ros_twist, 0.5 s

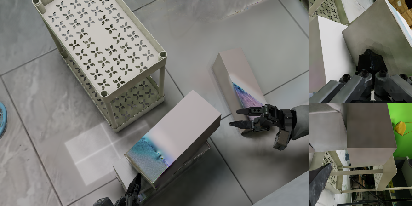R 281 -275 215, 52 85 0, 1 -1 100, 101. L 271 15 214, 64 -70 -31, -26 -58 77, 0. Camera 118 57 1185, 29 -17 -94, -50 -87 0

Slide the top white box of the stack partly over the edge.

right_twist: {linear: {x: 0.012, y: 0.022, z: 0.002}, angular: {x: 0.00, y: 0.00, z: 0.00}}
right_gripper: {position: 0.101}
left_twist: {linear: {x: -0.010, y: 0.058, z: 0.007}, angular: {x: 0.02, y: -0.02, z: 0.02}}
left_gripper: {position: 0.000}
